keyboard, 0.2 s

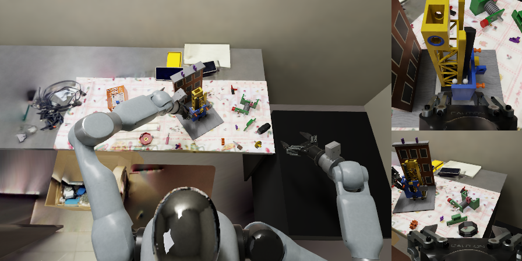R 406 975 428, -36 57 74, 91 2 42, 101. L -26 1137 630, 43 86 28, 54 0 -84, 38. Camera 1221, 0 90 43, 100 0 0

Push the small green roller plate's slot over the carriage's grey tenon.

L> f1 x38
